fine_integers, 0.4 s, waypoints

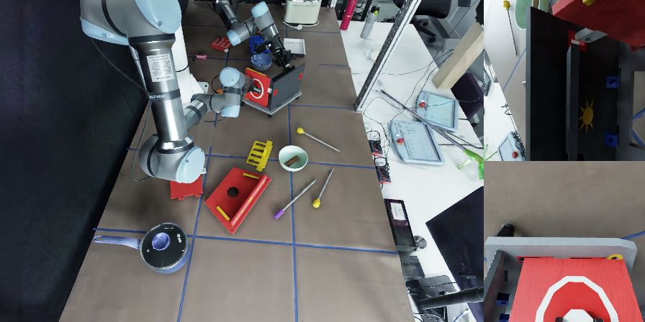R 402 -73 153, 35 63 -70, -88 48 0, 33. L 559 10 216, 53 -46 -72, -52 49 -70, 8. Camera 404 -1125 1024, -3 57 -82, 100 7 1
40165,-7326,15269,-12241,20667,5129,3309,55949,954,21576,-10673,24224,-9712,827

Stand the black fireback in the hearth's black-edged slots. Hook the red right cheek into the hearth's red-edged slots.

42908,-8878,15291,-12243,20678,5106,3270,55976,963,21579,-10676,24233,-9711,44
